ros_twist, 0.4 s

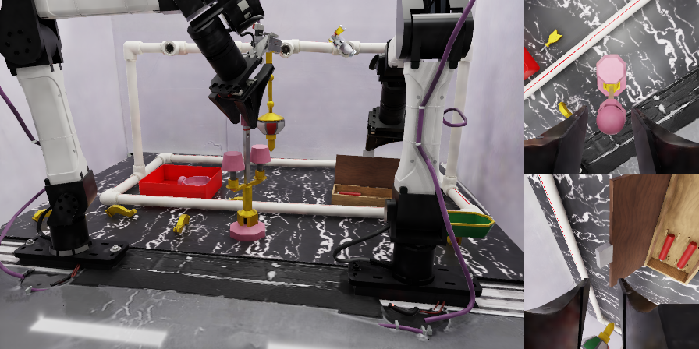R 425 -276 149, 55 -5 -83, -83 7 -55, 31. L 150 -1 250, 53 -36 -76, -57 -82 -1, 48. Camera -589 -155 383, 94 15 -31, 16 -99 0

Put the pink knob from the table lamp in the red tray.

right_twist: {linear: {x: 0.000, y: 0.000, z: 0.002}, angular: {x: 0.00, y: 0.00, z: 0.00}}
right_gripper: {position: 0.031}
left_twist: {linear: {x: 0.001, y: 0.000, z: -0.001}, angular: {x: 0.01, y: 0.00, z: 0.00}}
left_gripper: {position: 0.008}
